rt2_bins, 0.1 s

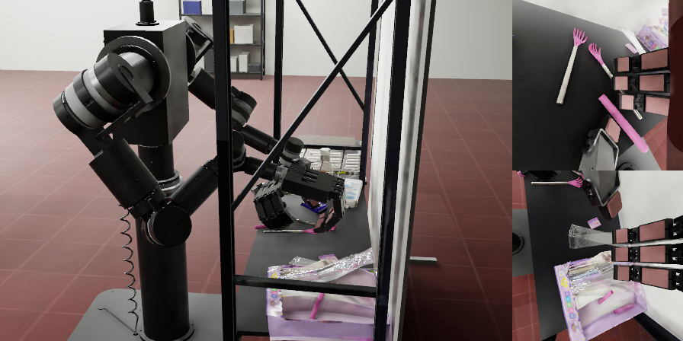R 548 -199 219, 59 70 -40, 49 -70 -52, 32, tips -22 93 158, -36 125 154, -39 144 129, -36 164 103. L 385 139 9, -56 -39 -74, -57 82 0, 34, tips -21 -100 155, -24 -130 147, -39 -152 126, -38 -171 99. Camera 518 -1775 925, -10 93 -34, 99 10 0

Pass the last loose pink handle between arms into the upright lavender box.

0 128 128 128 128 128 128 186 128 128 128 128 128 128 128 128 128 128 128 128 128 128 127 128 130 129 210 128 128 128 128 126 129 128 126 130 128 126 130
